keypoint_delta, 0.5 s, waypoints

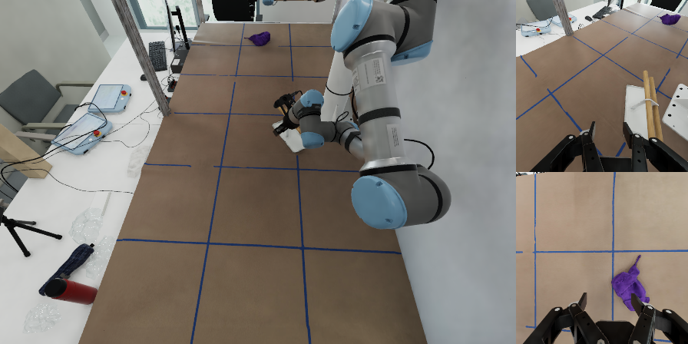R -50 808 1903, -1 100 -8, 6 8 100, 87. L 96 813 793, -27 88 40, 79 -4 62, 56. Camera 1010, -1 82 57, 100 2 0

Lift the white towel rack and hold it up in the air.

L604538559511488517489483535
